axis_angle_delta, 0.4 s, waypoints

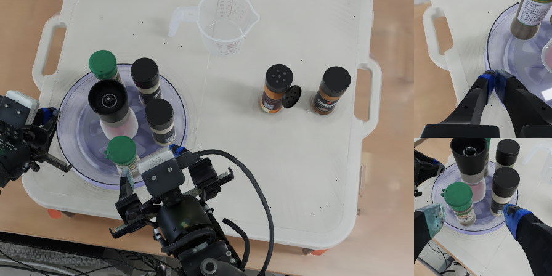R 245 64 160, 71 53 -46, 60 -80 -1, 60. L 327 242 47, 80 -29 -52, -34 -94 0, 0. Camera 58 -42 911, 29 5 -96, 16 -99 0

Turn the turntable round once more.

right position: 2.9 -5.4 -0.9; rotation: -0.02 0.07 -1.00 8.2; gripper: 6.0
left position: -2.9 -0.4 -0.6; rotation: 0.23 0.97 0.00 1.8
